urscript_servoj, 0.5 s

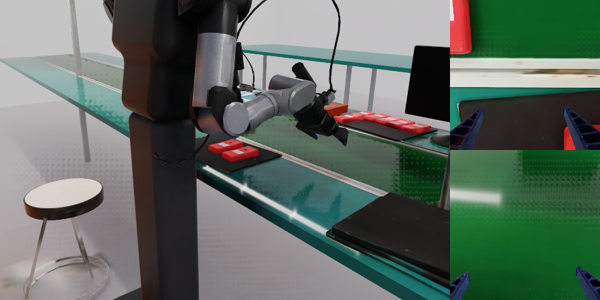R joints 3 -10 0 -119 -13 57 -94, 431 -235 89, 79 9 -61, 13 -99 1, 103. L joints -34 41 -36 -109 38 93 40, 368 179 63, 24 0 -97, -1 -100 0, 84. Camera -602 -1015 474, 58 75 -32, 79 -61 0
servoj([0.0472, -0.1684, 0.0063, -2.0822, -0.2235, 0.9929, -1.6432]) # right
rq_move(0) # right
servoj([-0.5996, 0.7161, -0.6226, -1.9067, 0.6700, 1.6280, 0.6937]) # left
rq_move(48) # left

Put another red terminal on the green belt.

servoj([-0.5762, 0.6802, -0.7757, -2.0910, 0.5989, 1.7121, 0.4684]) # left
rq_move(45) # left
